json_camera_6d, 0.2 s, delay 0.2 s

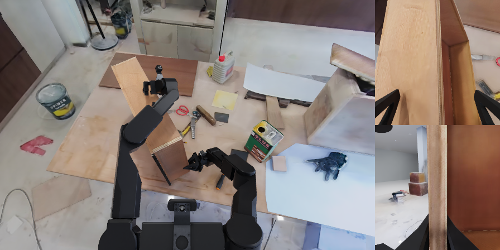R -17 233 1222, -88 21 -43, -42 -74 52, 16. L -179 -180 1124, -55 2 84, 83 -9 55, 98. Camera 1278, 1 -57 -82
{"right": {"position": [-0.017, 0.233, 1.222], "rotation": [0.209, -0.638, -0.741, -0.425, -0.742, 0.519], "gripper": 0.016}, "left": {"position": [-0.179, -0.180, 1.124], "rotation": [-0.089, -0.995, -0.033, 0.833, -0.093, 0.546], "gripper": 0.098}}

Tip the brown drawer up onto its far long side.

{"right": {"position": [-0.010, 0.234, 1.230], "rotation": [0.194, -0.635, -0.748, -0.417, -0.743, 0.523], "gripper": 0.000}, "left": {"position": [-0.176, -0.189, 1.124], "rotation": [-0.100, -0.993, -0.068, 0.822, -0.121, 0.556], "gripper": 0.098}}
